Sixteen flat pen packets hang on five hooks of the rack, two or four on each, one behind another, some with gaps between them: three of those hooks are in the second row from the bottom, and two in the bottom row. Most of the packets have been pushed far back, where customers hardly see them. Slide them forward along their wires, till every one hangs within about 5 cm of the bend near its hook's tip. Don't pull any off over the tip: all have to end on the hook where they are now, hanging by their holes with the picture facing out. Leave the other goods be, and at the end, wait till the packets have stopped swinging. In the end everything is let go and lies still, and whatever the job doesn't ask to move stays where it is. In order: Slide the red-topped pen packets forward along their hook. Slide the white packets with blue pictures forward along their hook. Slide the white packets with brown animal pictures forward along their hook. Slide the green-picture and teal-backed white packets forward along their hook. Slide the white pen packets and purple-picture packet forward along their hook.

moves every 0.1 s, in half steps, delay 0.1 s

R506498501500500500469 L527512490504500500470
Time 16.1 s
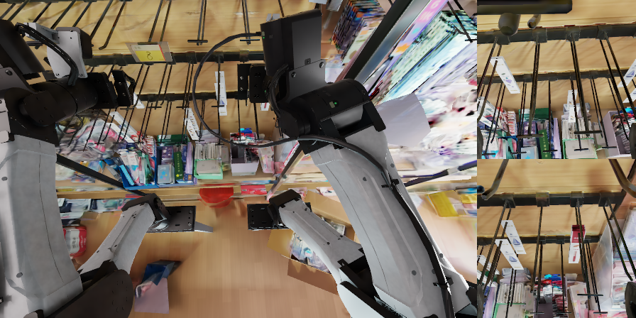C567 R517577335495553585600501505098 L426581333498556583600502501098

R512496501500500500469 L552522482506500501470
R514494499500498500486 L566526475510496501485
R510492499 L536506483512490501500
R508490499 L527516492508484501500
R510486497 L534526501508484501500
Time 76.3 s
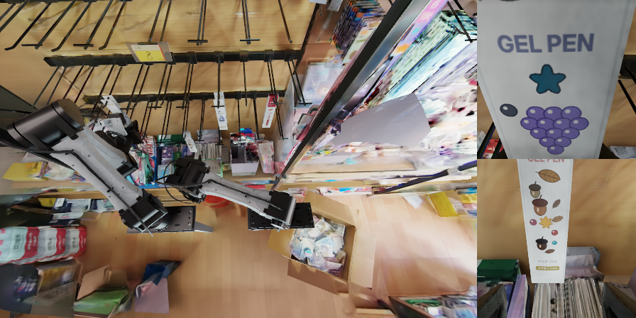C567 R443709342497519598600498503067 L390657358492526596600498509031

L501490494
L500490498
L500490500
L498490502
L500492504
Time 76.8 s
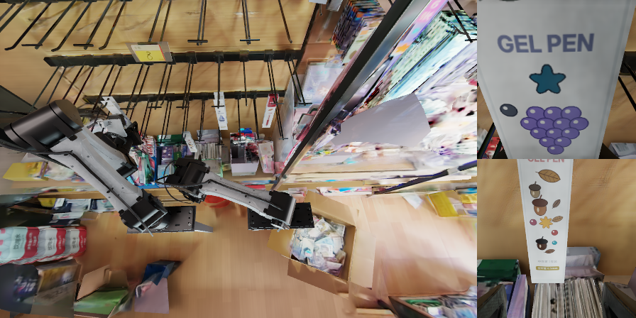C567 R443709342497519598600498503067 L390657357492526596600499509031

L500492504
L500492504
L500492504
L500492504
L500494504
L500496502
L500496502
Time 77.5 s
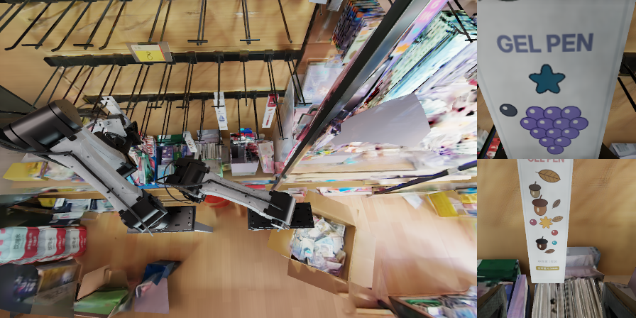C567 R443709342497519598600498503067 L390656357492526596600499508031

L500496502
L500496502
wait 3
L500498502500500500537
L498498502500500500537
L498500502500500500522
L498506500
L498506500
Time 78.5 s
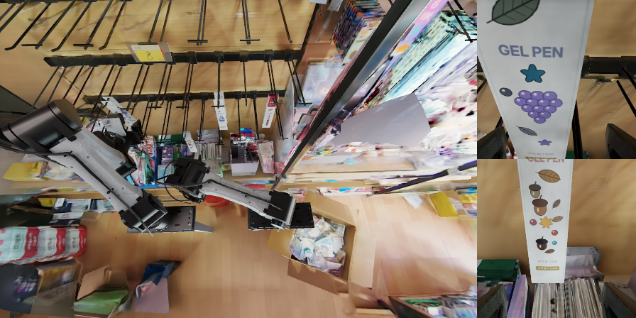C567 R443709342497519598600498503067 L390655357492525597600500508067

L498506500
L501506470496500498500
L501504444492500497500
L504504426492500497500
L507496446
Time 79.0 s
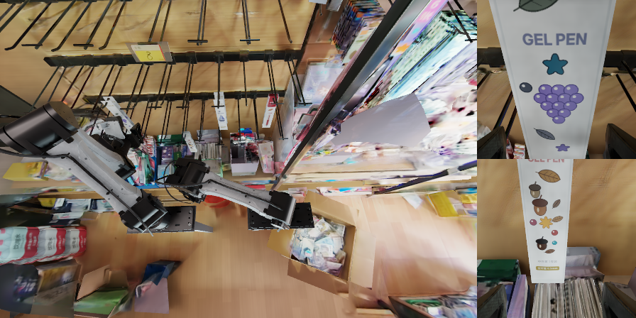C567 R443709342497519598600498503067 L390656351492528596600499509067

L510498455496502500500
L510498457496502502500
L508498456
L509502461494502499500
L511504467494502498500
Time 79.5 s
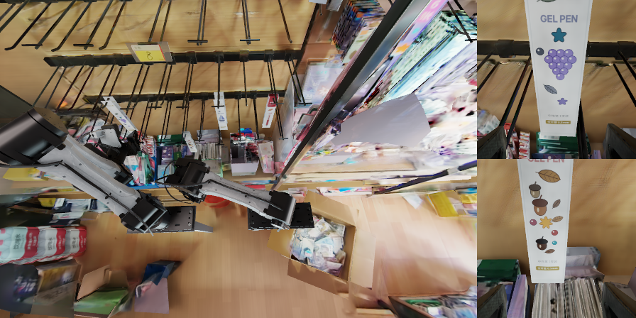C567 R443709342497519598600498503067 L390655343492530595600499509067

L509500471
L508502473
L508504473
L510504475496502498500
L508502477
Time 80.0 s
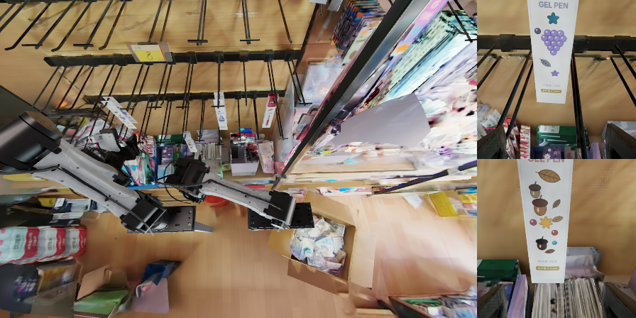C567 R443709342497519598600498503067 L390655339492531595600499509067

L507502483
L509504489
L509506491
L509506491
L509506491
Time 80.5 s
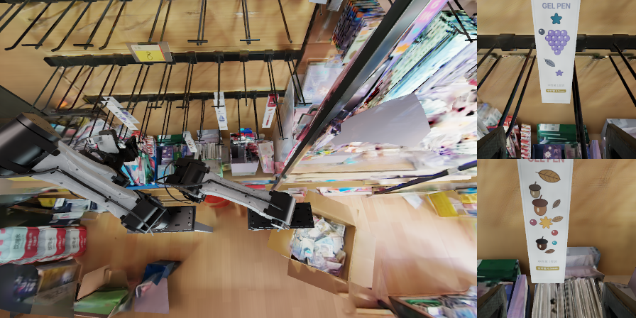C567 R443709342497519598600498503067 L391654338493531595600500508067

L507504493
L502502494
hold
hold
hold
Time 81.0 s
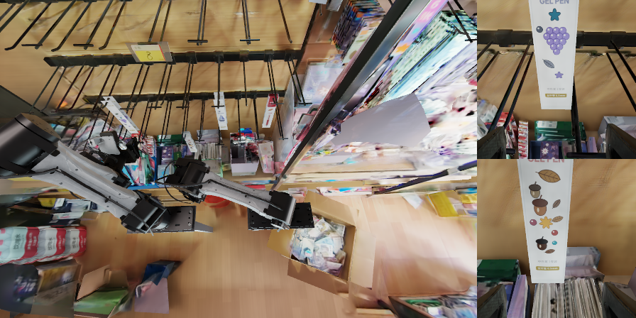C567 R443709342497519598600498503067 L391655337493531595600499508067

hold
hold
hold
hold
hold
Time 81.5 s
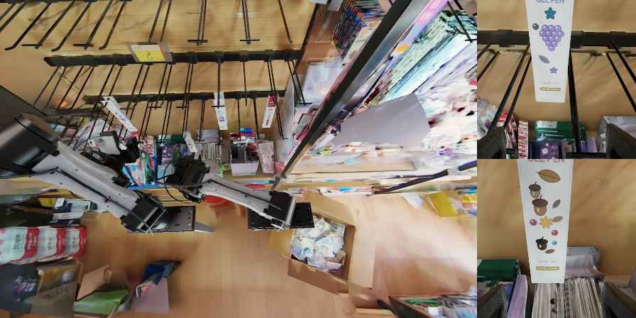C567 R443709342497519598600498503067 L391655337493531595600499508067

hold
hold
hold
hold
hold
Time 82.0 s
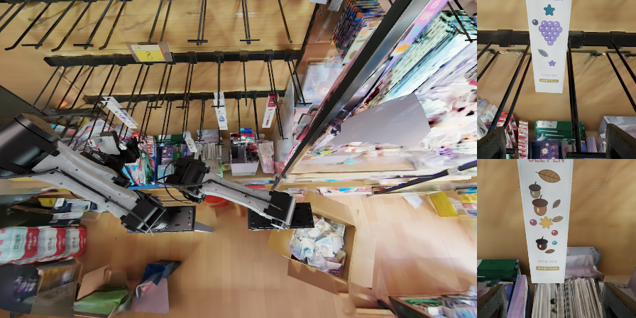C567 R443709342497519598600498503067 L391655337493531595600499508067

hold
hold
hold
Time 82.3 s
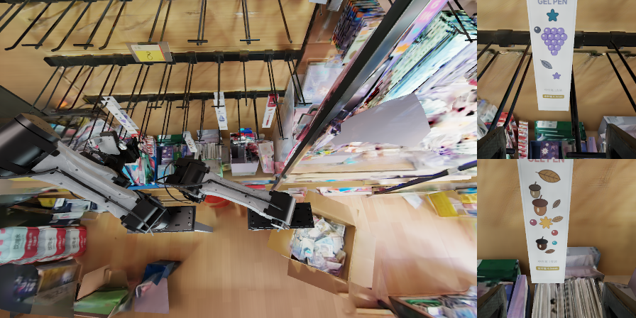C567 R443709342497519598600498503067 L391655337493531595600499508067

hold
hold
hold
hold
hold
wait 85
done
